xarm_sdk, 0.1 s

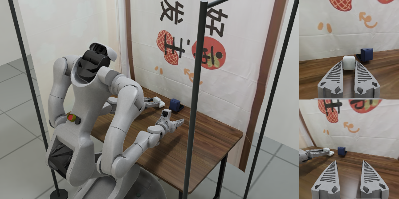R 383 -166 104, 90 26 -36, 28 -96 1, 100. L 494 70 60, 92 -21 -33, -22 -97 -1, 49. Camera -836 -997 1244, 63 53 -56, 64 -77 0
right.set_servo_cartesian([383.0, -166.1, 103.6, 178.8, -69.2, 17.7])
right.set_gripper_position(708)
left.set_servo_cartesian([494.3, 70.2, 59.7, -177.5, -70.7, -15.3])
left.set_gripper_position(347)

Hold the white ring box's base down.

right.set_servo_cartesian([369.7, -216.1, 118.0, 179.6, -68.2, 9.8])
right.set_gripper_position(713)
left.set_servo_cartesian([528.0, 60.5, 58.1, -179.9, -71.9, -6.0])
left.set_gripper_position(332)
